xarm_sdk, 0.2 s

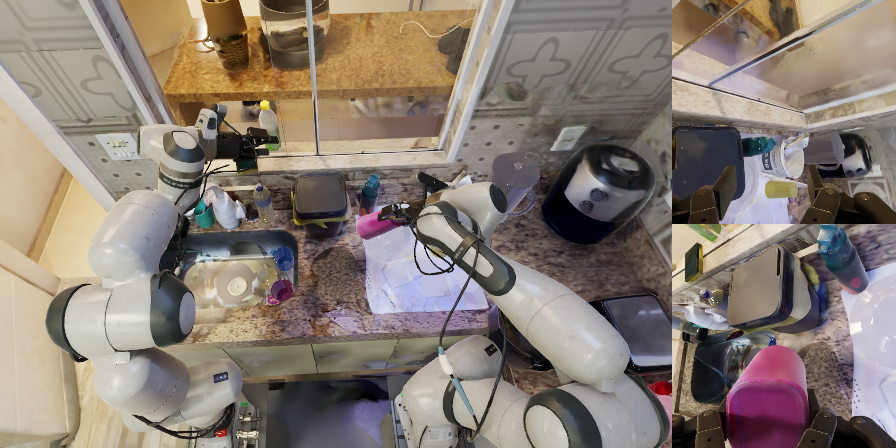R 436 -212 549, 37 55 -75, 1 -81 -59, 60. L 641 118 664, 38 -79 -47, -12 -55 83, 62. Camera -153 -37 1456, 54 -2 -84, -6 -100 -1
right.set_servo_cartesian([436.4, -212.4, 548.6, -141.6, -17.7, -12.5])
right.set_gripper_position(570)
left.set_servo_cartesian([641.1, 117.6, 664.3, 119.7, -17.8, 15.9])
left.set_gripper_position(595)

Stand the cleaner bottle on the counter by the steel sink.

right.set_servo_cartesian([424.4, -235.4, 510.0, -151.4, -14.5, -9.3])
right.set_gripper_position(188)
left.set_servo_cartesian([675.9, 132.5, 661.1, 125.3, -25.9, 11.1])
left.set_gripper_position(593)
